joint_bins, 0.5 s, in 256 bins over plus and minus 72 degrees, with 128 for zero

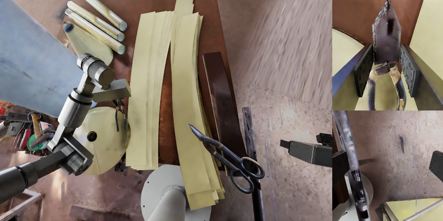R joints 120 -70 -81 -115 21 130 2, 403 -436 126, 29 -1 -96, -3 -100 0, 94. L joints -119 -98 118 -84 -2 120 -49, 515 319 52, -6 13 -99, 34 -93 -14, 30. Camera 301 -65 694, 30 19 -94, 16 -98 -15

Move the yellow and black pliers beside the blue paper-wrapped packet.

128 128 128 128 128 128 128 255 102 134 120 181 110 88 153 0
